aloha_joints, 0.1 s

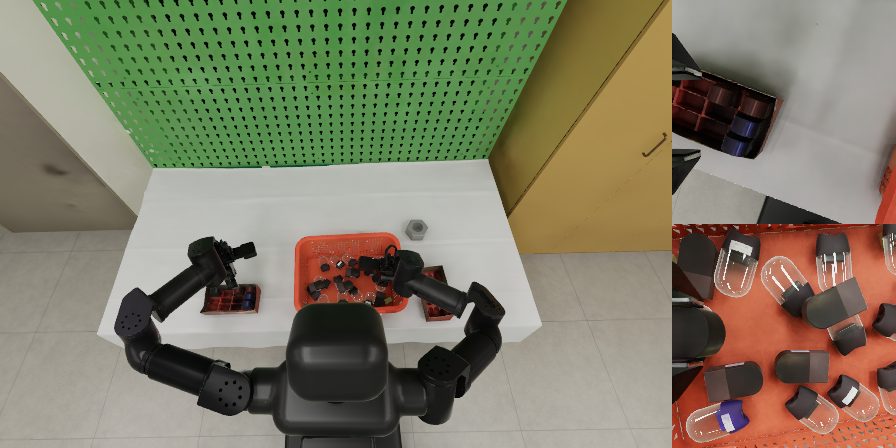R joints -53 -46 75 -109 -6 57 51, 458 -158 102, 14 21 -97, 99 -8 13, 36. L joints -101 73 -116 -109 22 53 -67, 406 400 199, -7 -8 -99, -93 -36 10, 53. Camera -89 -21 1403, 53 3 -85, 1 -100 -2
[-1.765, 1.276, -2.016, -1.901, 0.383, 0.925, -1.167, 0.51, -0.920, -0.806, 1.312, -1.898, -0.105, 1.002, 0.889, 0.34]

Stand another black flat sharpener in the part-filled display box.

[-1.764, 1.232, -1.978, -1.944, 0.467, 1.041, -1.126, 0.52, -0.831, -0.793, 1.203, -1.976, -0.180, 1.071, 0.770, 0.00]
